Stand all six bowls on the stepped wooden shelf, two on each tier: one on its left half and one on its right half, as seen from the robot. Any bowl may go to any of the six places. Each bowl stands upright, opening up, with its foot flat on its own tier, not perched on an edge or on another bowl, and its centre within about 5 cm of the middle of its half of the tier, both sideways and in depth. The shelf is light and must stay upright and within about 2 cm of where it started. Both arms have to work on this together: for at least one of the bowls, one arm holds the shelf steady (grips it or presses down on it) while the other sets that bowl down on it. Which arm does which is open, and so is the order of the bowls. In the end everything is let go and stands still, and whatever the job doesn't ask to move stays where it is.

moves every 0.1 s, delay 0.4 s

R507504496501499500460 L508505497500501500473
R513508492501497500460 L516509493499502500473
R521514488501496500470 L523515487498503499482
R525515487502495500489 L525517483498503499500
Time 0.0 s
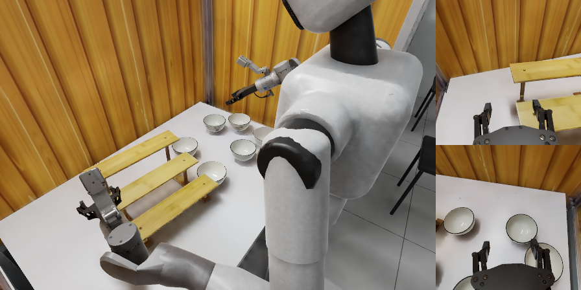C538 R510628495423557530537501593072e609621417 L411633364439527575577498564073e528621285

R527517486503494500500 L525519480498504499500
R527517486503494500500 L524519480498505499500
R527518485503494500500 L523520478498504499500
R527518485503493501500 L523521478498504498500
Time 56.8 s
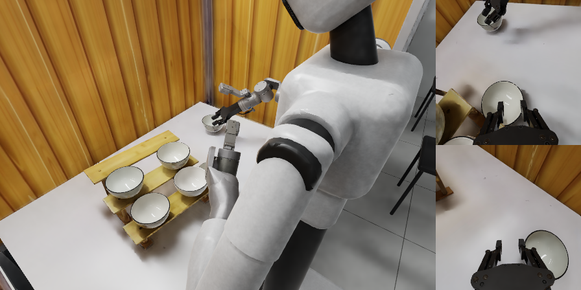C538 R492653490417556504493482598030e611612440 L501649415498563577597518487030e493615286

R501506509 L505511503
R499506506 L504509503
R498506504 L502507503
R499506503 L502506502
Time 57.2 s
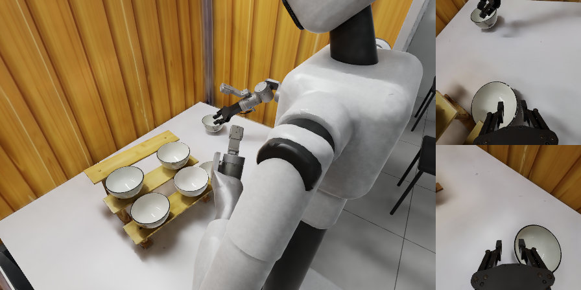C538 R493656496417556506495482598030e609611441 L504655418498563578597519487030e495617288

R499506503 L501506502
R499506503 L502506502
R499506502 L502506502
R499504501 L502504502
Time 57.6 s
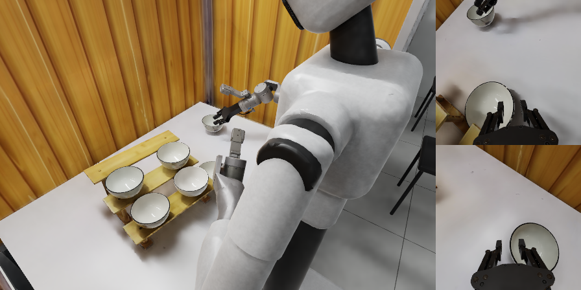C538 R493658498417556506496482598030e608611442 L505658418498563577597518487030e496618289

R499502500
hold
hold
hold
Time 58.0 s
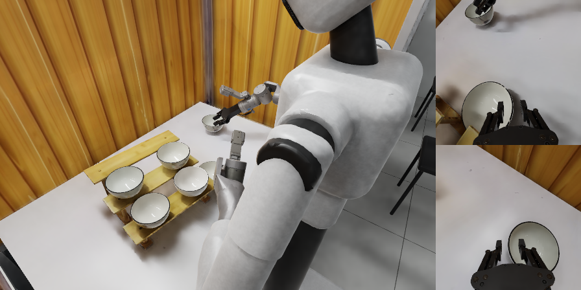C538 R492660499417556507496482598030e607611442 L505660419498563577597518487030e497618289

hold
hold
hold
R498508501 L498507502
R496516502 L496514504
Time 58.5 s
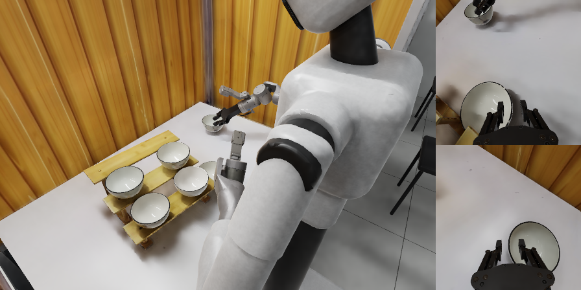C538 R492660499417556507496482598030e606612442 L505660419498563577597518487030e497618290

R494522502 L496520505
R493523503 L497521507
R494518503 L498518506
R495513502 L498514505
R497506501500500499470 L499507503500500500470
R499502500500500499470 L500502501500500500470
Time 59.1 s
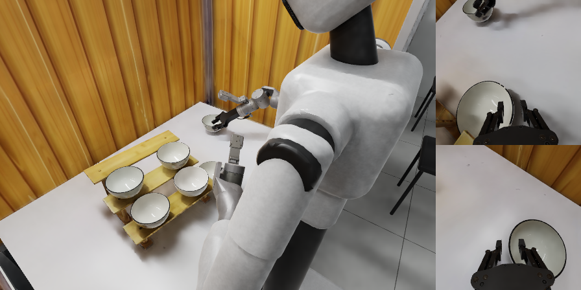C538 R490668500417556507495482598030e603612442 L504667422498563578597518487030e497619291

R500499501500500500482 L500499500500500500482
R500499500500500500494 L500499500500500500495
R500500500500500500494 L500499500500500500495
R500500500500500500494 L500500500500500500495
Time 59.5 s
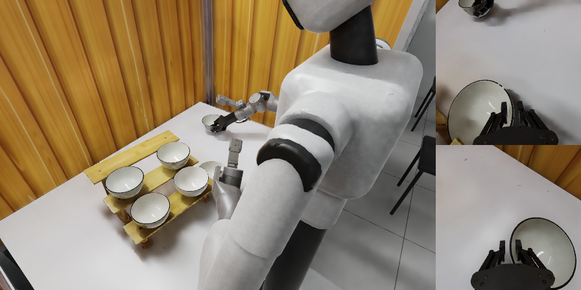C538 R489671500418556507495482598007e599613443 L504671423498563577598518487006e497620293

R500498500 L504499506
R500496500 L509498512
R500494500 L511497514
R501493501 L509497513
R501494501 L507497511
R500495502 L505498509
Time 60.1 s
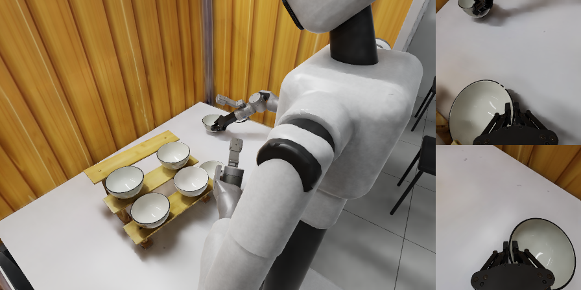C538 R488671500418557506495482598007e600613443 L506671425498564577598518487006e498620295

R500497501 L503497507
R500497502 L502496506
R500497502 L502495505
R501498502 L502495505
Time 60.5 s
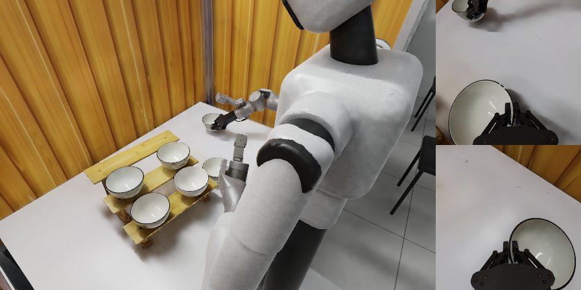C538 R489669500418557506495482598007e600612443 L509670429499563577598518487006e500622299

R500498502 L503495505
R500498501 L502495505
L501496503
L499497502
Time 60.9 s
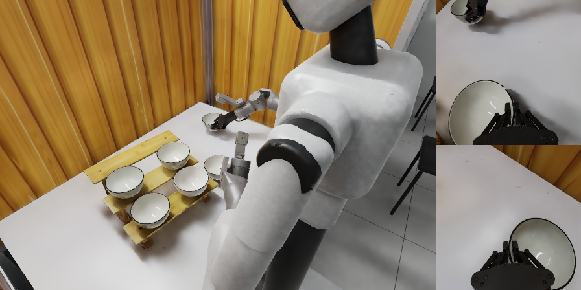C538 R489669500418557506495482598007e600612443 L510669430498564577598518487006e501623301

L499498501
L500498501
L500498501
L500498501
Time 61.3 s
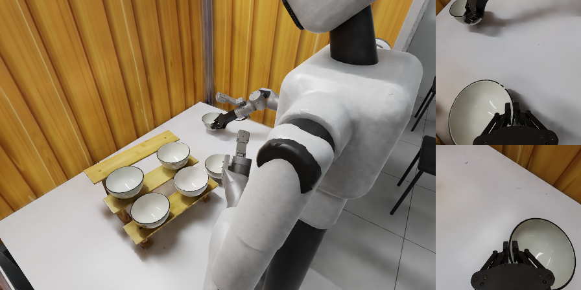C538 R489668500418556506495482598007e600612443 L511668431498564577598518487006e501623302

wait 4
R497493495 L499489500
R494486489500499500494 L499479500
R488475480501496501494 L494463500501501500494
R485469474500495500494 L491453498
R482466469500494500494 L485445497501503501494
R481467466501494501494 L483443495501506501494
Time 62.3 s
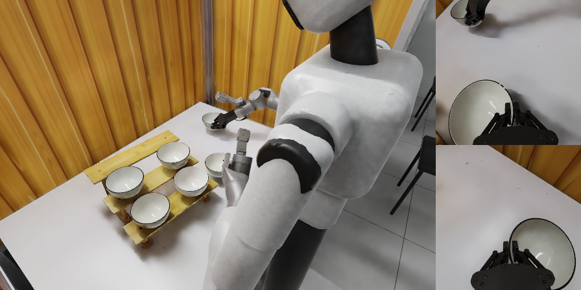C538 R487666498418557506495482598007e601612442 L511664432498563577598518487006e500623302

R485476473501495501494 L479451495501505501494
R490485480500496500494 L480460496501504501494
R491488484500496500494 L482466495500504501494
R493490489 L486476497
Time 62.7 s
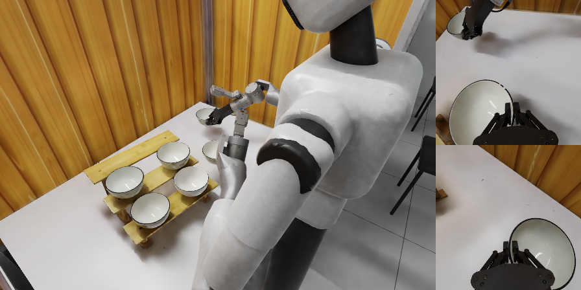C538 R481653487417556501488482598007e602612442 L507644429503564577597517482006e494620303

R492490488500497500494 L482478496501503501494
R491489484500497499494 L480477492500505500494
R489486483501497500494 L472473493500503502494
R487484479501496501494 L471476492500503501495
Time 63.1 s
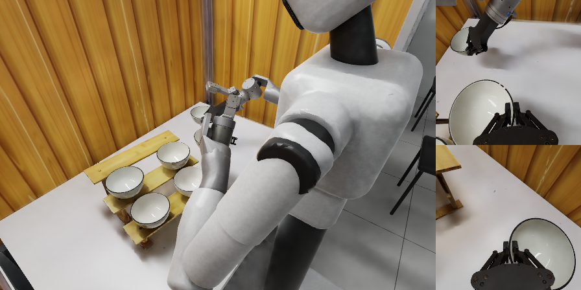C538 R478647481417556497484482597007e602612443 L501630428507563577596518477006e483615304

R486482476500494501494 L469480491501504501494e473470484
R484481473500494500494 L463485490500504502494e474467480
R484481474500495500494 L461490488499504502494
R484481472500494501494 L462493488500503501494
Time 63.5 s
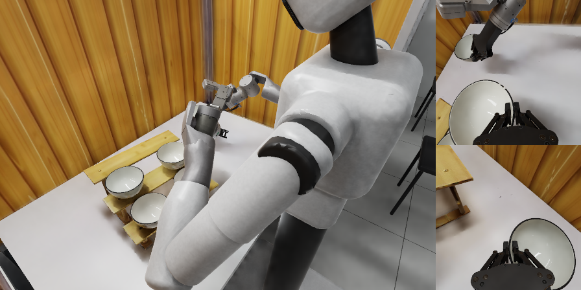C538 R475643476418557494481482596007e600612443 L495622425513563576594517470006e476609302

R484482474501494501494 L461495487500503500494
R484482473501494500494 L462499487499503500494
R484482472500494500494 L460500487499502501494
R483482472500494501494 L461502487500502501494
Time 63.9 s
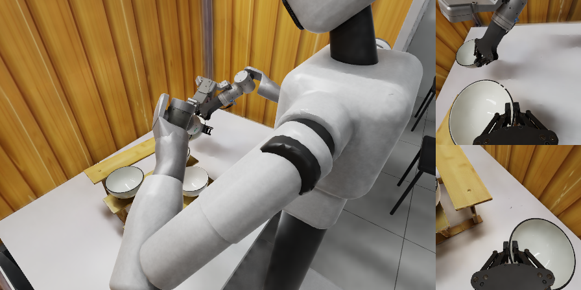C538 R469635464418556487473482595007e596612444 L481616420518563576591519463006e467597295

R483484473501494501494 L461503487500502500494
R484484472501495500494 L462504487499502500494
R484484472500495500494 L462503487
R483484471500494501494 L462503487
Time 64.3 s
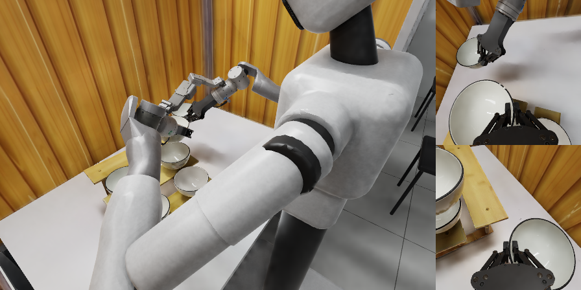C538 R464629455420557482466482592007e591611445 L469616416523563574589519458006e464590290

R483485472501495501494 L462503487500500500495
R484487472501495500494 L462502487
R484486471500495500494 L462502487
R483489471500495500494e477499493 L463501487
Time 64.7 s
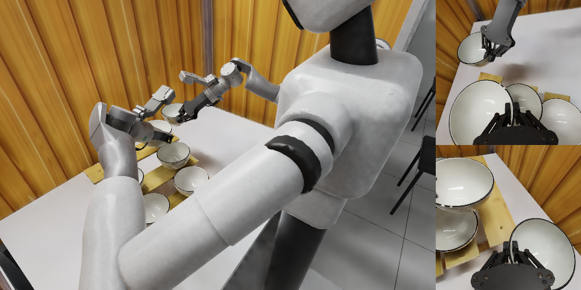C538 R457623443421556475459482589007e584610446 L454617411525563573587519454006e463586287

R483491470500495500494 L463500487
R483498469500496500494 L463499487
R484503472501496501494 L465498488
R490504482 L477498493
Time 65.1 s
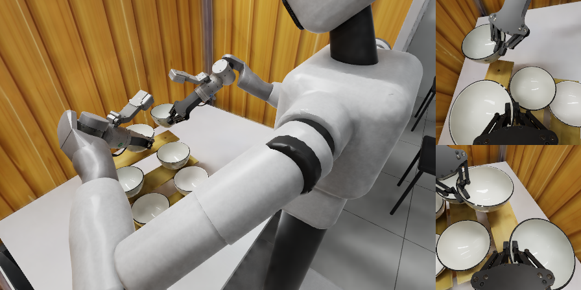C538 R450618432423557471453482587007e576610445 L440618406526563573586519453006e462584287

R493509488 L483505495
R493514491500498500494 L486510495e497494502
R495516488 L485512494e497493501
R496512492 L487508494
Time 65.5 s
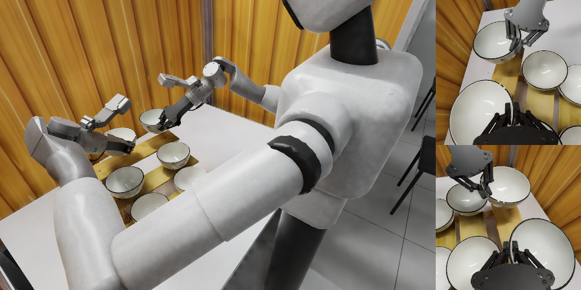C538 R445618422424556466449482584007e570610441 L428618401525563573587519454006e460582289

R497510494 L491508496
R499509496 L496507499
R499509497 L498508499
R499508497 L498508499
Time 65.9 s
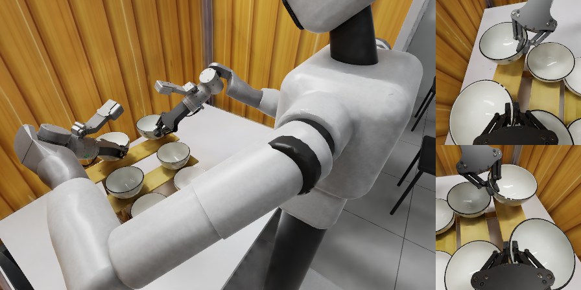C538 R443623419425556465448482584007e569611440 L423622400525563573587519454006e459581290

R499507498 L498508498e498494498
R499507498 L498507499e498493498
R499507497 L496506497
R500505497 L497503498
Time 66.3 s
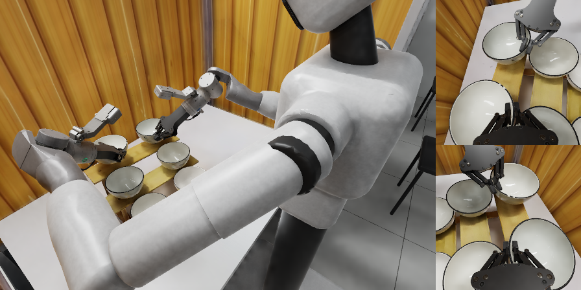C538 R443625419425556465448482584007e569611439 L422624400525563573587519454006e459581291

R500502498 L498501499
R500502498 L498500499
R500502498 L498500499
R500502498
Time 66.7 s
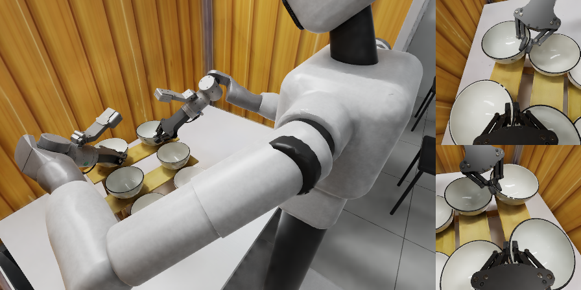C538 R442627418425556465448482584007e569612438 L422627400525563573587519454006e459580291

R500502498
R500502498
R500502499
hold
hold
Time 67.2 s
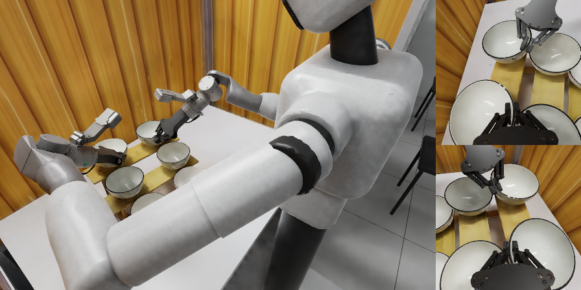C538 R442627418425556465448482583007e569612438 L422627399525563573587519454006e459580291

hold
R501501500500499499524 L500500500500500500525
R501501500500499499524 L500500500500500500525
R499498502501500500519 L500500500500500500520
R499498502
R500498501
hold
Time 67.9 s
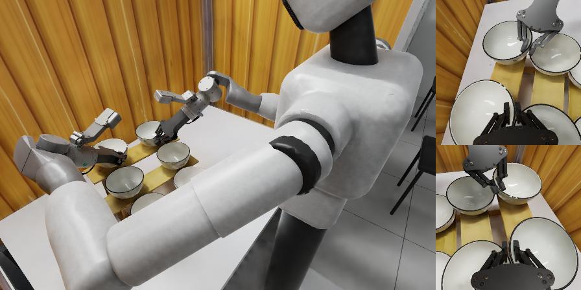C538 R442628417426557464447482583026e569612438 L422627399525563574587519454027e459580291

hold
R502492501 L500494497
R505486501 L499487494
R510475503 L497475489
R514468505 L497468485
R517465507 L495466481
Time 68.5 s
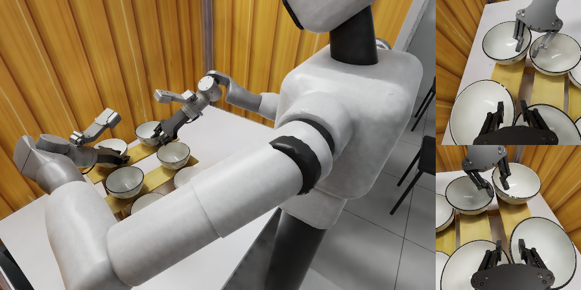C538 R443628418426557465447482583030e569612438 L422627399525563573587518454030e459579290

R519467508 L495468480
R517475508 L495476483
R514483508 L495483486e501485490
R507492504 L497493492e500488493
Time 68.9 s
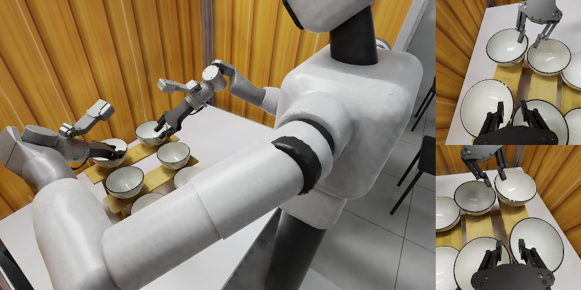C538 R448617419426557465447482583030e571610442 L421615393526563573587518454030e459575286

R502497502 L498499496
hold
hold
hold
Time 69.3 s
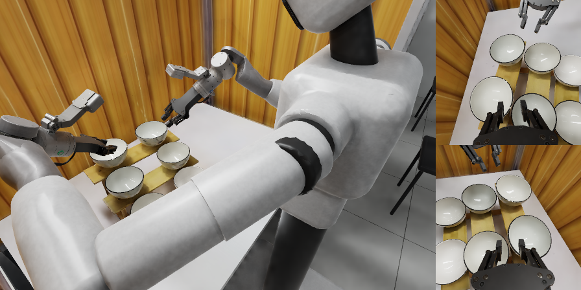C538 R454610422425557465447481583030e574608446 L419608388525563574587519454030e460571283

hold
hold
hold
hold
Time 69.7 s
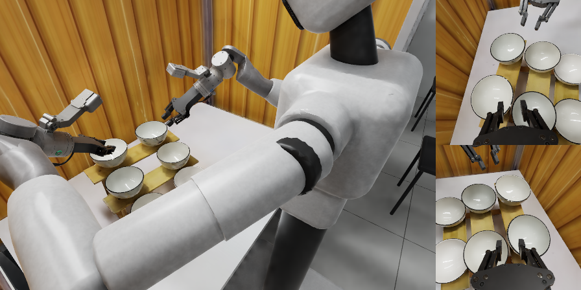C538 R454610422426557465447481583030e574608446 L419608388525563574587519454030e460570282

hold
hold
hold
hold
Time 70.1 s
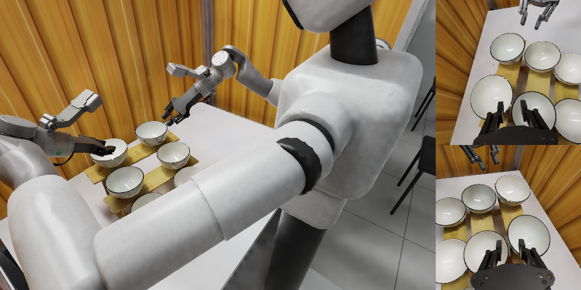C538 R454609422425557465447481583030e574608446 L419608388525563574587519454030e460570282

hold
hold
hold
hold
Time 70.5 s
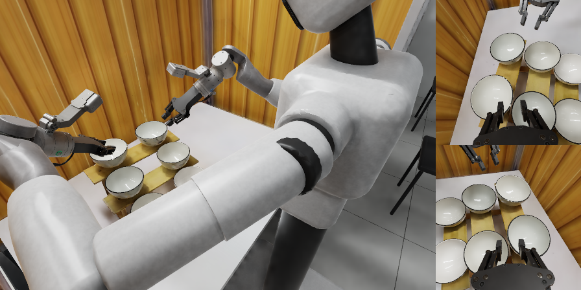C538 R454609422425557465447481583030e574608446 L419608388525563574587519454030e460570282

done
